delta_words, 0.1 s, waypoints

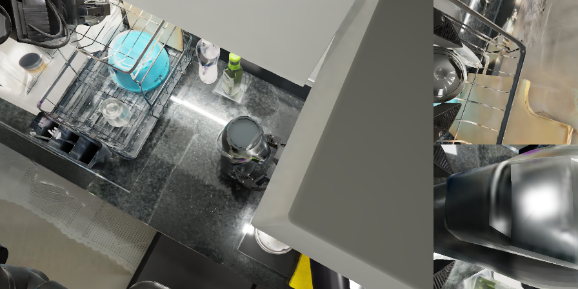R 72 877 204, -69 55 47, 56 -1 83, 103. L -318 711 552, 11 75 66, 99 -1 -16, 76. Camera 1012, 0 97 25, 100 0 0

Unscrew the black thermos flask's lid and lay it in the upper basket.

R right 2 down 2 near 1 tipaway 0 close 39 L left 2 down 12 away 2 tipaway 0 close 41
